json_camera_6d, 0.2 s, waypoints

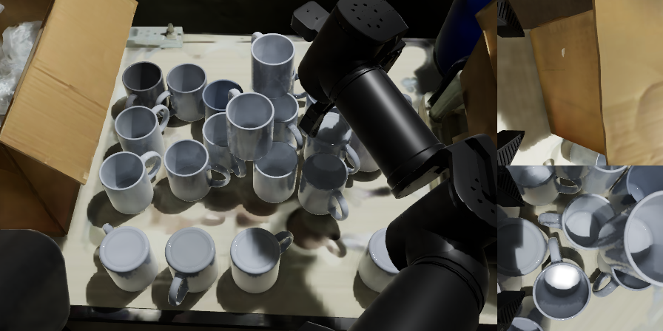R 150 -86 942, -10 42 90, 75 -57 35, 101. L -530 163 760, 25 -34 91, 96 22 -18, 108. Camera 862, -1 -54 -84
{"right": {"position": [0.150, -0.086, 0.942], "rotation": [-0.659, -0.709, 0.251, 0.745, -0.569, 0.349], "gripper": 0.101}, "left": {"position": [-0.530, 0.163, 0.760], "rotation": [0.139, -0.913, -0.383, 0.959, 0.222, -0.179], "gripper": 0.108}}

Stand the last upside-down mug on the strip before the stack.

{"right": {"position": [0.150, -0.071, 0.962], "rotation": [-0.658, -0.708, 0.256, 0.746, -0.564, 0.355], "gripper": 0.092}, "left": {"position": [-0.530, 0.163, 0.760], "rotation": [0.139, -0.913, -0.383, 0.959, 0.222, -0.179], "gripper": 0.108}}
